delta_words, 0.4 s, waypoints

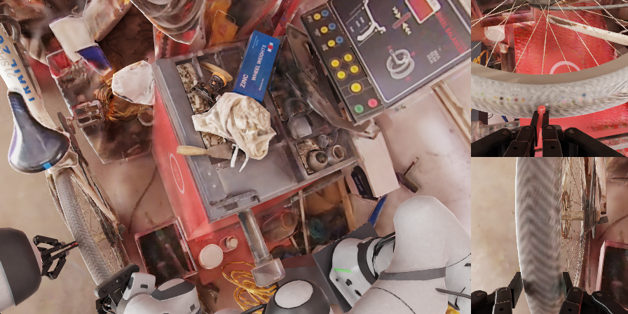R -120 1158 -22, -44 87 23, 77 23 59, 52. L -234 1070 96, 73 48 49, -48 -15 86, 7. Camera 924, 22 91 35, 97 -23 0

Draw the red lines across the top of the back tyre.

R left 7 down 6 near 1 tipnear 1 tipleft 1 close 41 L right 9 up 3 away 5 tipaway 0 close 6
